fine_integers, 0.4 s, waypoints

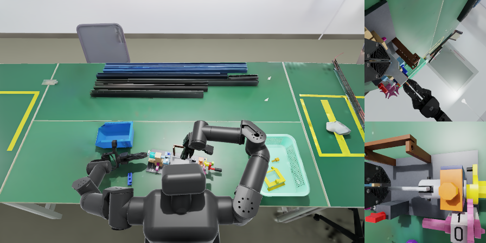R 373 0 139, 4 27 -96, -99 16 0, 6. L 405 239 100, 18 -98 1, -69 -12 71, 3. Camera -161 -12 1384, 54 1 -84, 1 -100 -1
37262,13,13857,-18916,22262,2692,574,40539,23860,10017,15437,-4721,7531,337

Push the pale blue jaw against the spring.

37112,-43,12957,-18948,22274,2720,0,40490,23363,10032,15360,-4738,7485,280
